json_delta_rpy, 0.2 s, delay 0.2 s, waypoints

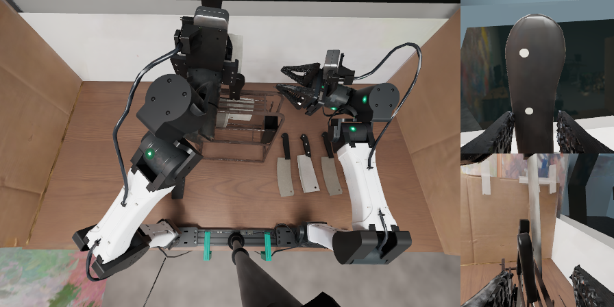R 330 -89 520, 27 95 13, 95 -28 13, 39. L 327 67 652, 96 -11 27, -9 -99 -8, 33. Camera -8 39 895, 38 -1 -93, 0 -100 1

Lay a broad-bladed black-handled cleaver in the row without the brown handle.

{"right": {"position": {"x": 15.3, "y": 29.9, "z": 24.1}, "rotation": {"roll": 1.6, "pitch": 0.6, "yaw": 6.6}, "grip": 0.44}, "left": {"rotation": {"roll": -0.5, "pitch": -0.3, "yaw": 0.3}, "grip": 0.00}}
